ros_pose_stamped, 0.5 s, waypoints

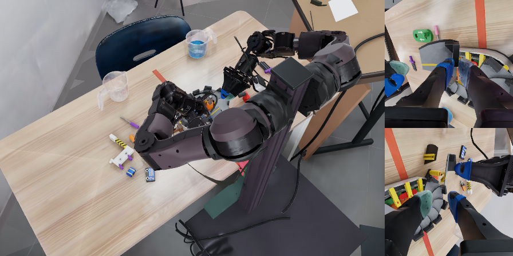R 240 -37 178, -16 76 -63, 13 65 75, 18. L 230 41 147, -25 -57 -78, 18 76 -62, 6. Camera -261 462 1105, 43 -31 -85, -59 -81 0
right_pose: {position: {x: 0.2401, y: -0.0375, z: 0.1777}, orientation: {x: -0.026, y: -0.903, z: -0.417, w: 0.103}}
right_gripper: {position: 0.0184}
left_pose: {position: {x: 0.2302, y: 0.0411, z: 0.1470}, orientation: {x: -0.127, y: -0.935, z: 0.319, w: 0.090}}
left_gripper: {position: 0.0062}

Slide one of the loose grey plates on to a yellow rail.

right_pose: {position: {x: 0.2420, y: -0.0623, z: 0.1789}, orientation: {x: -0.172, y: -0.873, z: -0.447, w: 0.093}}
right_gripper: {position: 0.0923}
left_pose: {position: {x: 0.2467, y: 0.0296, z: 0.1486}, orientation: {x: -0.058, y: -0.906, z: 0.417, w: 0.040}}
left_gripper: {position: 0.0000}
